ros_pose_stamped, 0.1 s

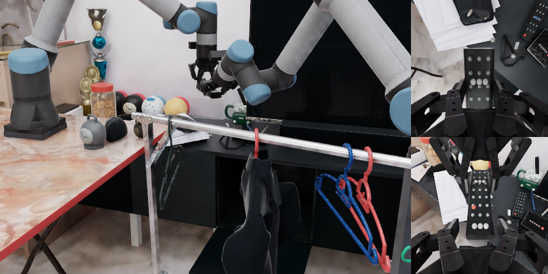R 335 90 823, 65 46 -61, 58 -82 0, 57. L 415 143 824, 0 1 -100, 57 -82 -1, 39. Camera -1286 -336 1213, 91 26 -32, 27 -96 0
right_pose: {position: {x: 0.3354, y: 0.0901, z: 0.8233}, orientation: {x: -0.855, y: -0.273, z: -0.420, w: 0.134}}
right_gripper: {position: 0.0569}
left_pose: {position: {x: 0.4146, y: 0.1427, z: 0.8239}, orientation: {x: -0.954, y: -0.300, z: 0.000, w: 0.003}}
left_gripper: {position: 0.0394}

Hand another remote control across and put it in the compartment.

right_pose: {position: {x: 0.3403, y: 0.0910, z: 0.8202}, orientation: {x: -0.856, y: -0.273, z: -0.420, w: 0.131}}
right_gripper: {position: 0.0571}
left_pose: {position: {x: 0.4146, y: 0.1427, z: 0.8239}, orientation: {x: -0.954, y: -0.299, z: 0.000, w: 0.003}}
left_gripper: {position: 0.0003}
